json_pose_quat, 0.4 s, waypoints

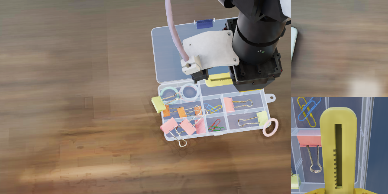R 292 -126 65, -3 0 -100, 100 6 -3, 17. L 270 354 321, 48 -1 -88, -1 -100 1, 94. Camera 12 17 707, 37 1 -93, -7 -100 -4
{"right": {"position": [0.292, -0.126, 0.065], "rotation": [0.011, -0.686, -0.727, 0.010], "gripper": 0.017}, "left": {"position": [0.270, 0.354, 0.321], "rotation": [0.003, 0.969, -0.003, 0.249], "gripper": 0.094}}

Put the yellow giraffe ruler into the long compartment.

{"right": {"position": [0.293, -0.123, 0.056], "rotation": [0.002, -0.689, -0.725, 0.014], "gripper": 0.014}, "left": {"position": [0.270, 0.354, 0.322], "rotation": [0.004, 0.968, -0.002, 0.249]}}
